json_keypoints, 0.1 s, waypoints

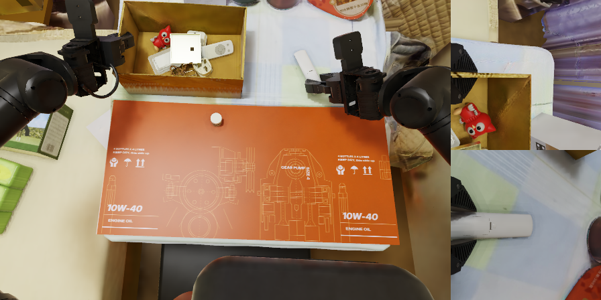R 546 -197 20, 51 21 -83, 39 -92 0, 36. L 621 328 88, 71 -3 -70, -3 -100 1, 4. Camera 155 46 776, 24 1 -97, 3 -100 0
{"right": {"points": [485.2, -222.7, 119.7, 535.3, -171.3, 19.5, 557.0, -223.2, 19.6]}, "left": {"points": [535.1, 330.8, 171.8, 620.5, 315.8, 88.0, 621.2, 339.5, 87.8]}}

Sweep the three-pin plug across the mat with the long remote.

{"right": {"points": [485.0, -220.7, 119.4, 542.1, -186.1, 19.2, 549.8, -204.5, 19.2]}, "left": {"points": [535.9, 333.4, 171.8, 621.8, 320.3, 88.5, 622.4, 340.3, 88.3]}}
